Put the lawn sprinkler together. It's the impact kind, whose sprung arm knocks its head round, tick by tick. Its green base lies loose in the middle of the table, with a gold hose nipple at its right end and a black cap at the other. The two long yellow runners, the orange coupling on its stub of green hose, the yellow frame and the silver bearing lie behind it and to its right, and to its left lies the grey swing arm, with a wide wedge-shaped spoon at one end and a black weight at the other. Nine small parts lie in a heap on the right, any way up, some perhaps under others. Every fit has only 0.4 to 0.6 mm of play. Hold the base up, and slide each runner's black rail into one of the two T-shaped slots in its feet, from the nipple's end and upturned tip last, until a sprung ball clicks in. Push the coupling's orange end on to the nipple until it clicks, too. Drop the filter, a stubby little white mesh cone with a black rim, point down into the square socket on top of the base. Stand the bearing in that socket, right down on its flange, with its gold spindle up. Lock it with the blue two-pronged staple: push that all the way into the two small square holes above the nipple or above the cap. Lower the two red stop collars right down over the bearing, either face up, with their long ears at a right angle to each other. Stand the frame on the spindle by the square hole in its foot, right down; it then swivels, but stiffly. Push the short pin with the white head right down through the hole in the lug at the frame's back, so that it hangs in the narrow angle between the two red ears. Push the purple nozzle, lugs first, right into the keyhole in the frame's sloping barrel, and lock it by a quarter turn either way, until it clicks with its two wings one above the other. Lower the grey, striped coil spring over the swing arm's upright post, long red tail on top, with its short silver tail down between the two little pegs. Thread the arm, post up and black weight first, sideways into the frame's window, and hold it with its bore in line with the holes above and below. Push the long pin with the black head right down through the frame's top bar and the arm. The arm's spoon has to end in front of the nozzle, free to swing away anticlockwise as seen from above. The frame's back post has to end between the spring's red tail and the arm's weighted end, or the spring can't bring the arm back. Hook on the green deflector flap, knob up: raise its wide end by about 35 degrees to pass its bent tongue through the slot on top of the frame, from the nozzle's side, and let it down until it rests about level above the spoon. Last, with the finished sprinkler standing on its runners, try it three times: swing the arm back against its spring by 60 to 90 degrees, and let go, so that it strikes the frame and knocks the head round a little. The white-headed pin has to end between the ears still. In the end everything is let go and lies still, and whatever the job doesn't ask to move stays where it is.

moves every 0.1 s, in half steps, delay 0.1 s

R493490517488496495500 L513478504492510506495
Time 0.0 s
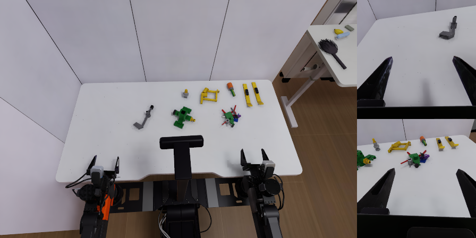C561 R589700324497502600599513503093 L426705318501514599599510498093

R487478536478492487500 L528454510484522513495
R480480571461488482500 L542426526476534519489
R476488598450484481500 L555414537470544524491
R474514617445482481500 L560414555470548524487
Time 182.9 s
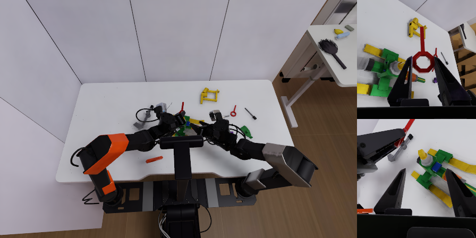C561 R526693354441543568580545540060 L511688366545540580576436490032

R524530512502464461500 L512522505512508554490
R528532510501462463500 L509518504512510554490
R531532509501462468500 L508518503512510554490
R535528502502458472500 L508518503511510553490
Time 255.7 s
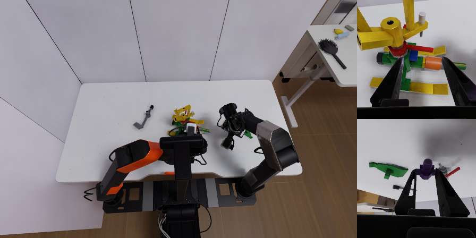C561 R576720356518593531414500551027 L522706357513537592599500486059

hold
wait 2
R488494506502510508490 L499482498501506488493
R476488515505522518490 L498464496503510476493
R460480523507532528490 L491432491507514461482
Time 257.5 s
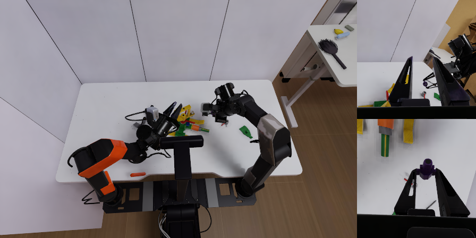C561 R548696370475589539514463592027 L506659359555480581568454443030

R451460509484536540490
R453462509483536538490
R453464504482534539490
R453468504480532540490
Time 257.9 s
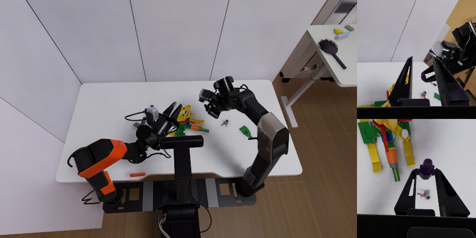C561 R540688371462584539548482586027 L506659359555480581568454443030

R454470503479532538490
R454472503476530537490
R453474500474528538490
R454474499470528538490
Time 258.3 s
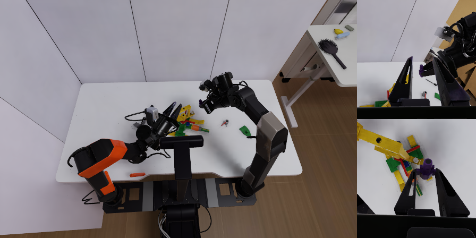C561 R532681371449577537569511572027 L506659359554480581568454443030

R456472498470528538490
R458470497469526536490
R457470495466524535490
R458468492465522536490
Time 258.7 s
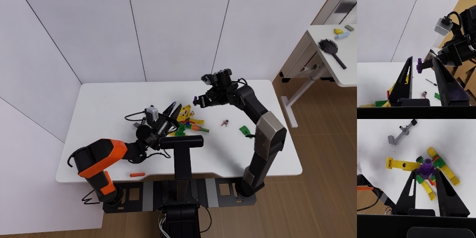C561 R524674371437570533575544550027 L506659359554480581568454443030

R458470492464522534490
R461470491461520533490
R461466489460518532490
R462466488457516531490
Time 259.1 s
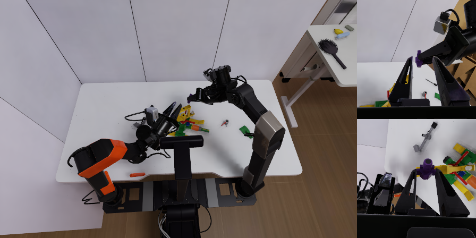C561 R517667369426561528566572521027 L506659359554480581568454443030

R461466486457516531490
R469476489463512524490
R474480489472508519490
R484492495485502510490
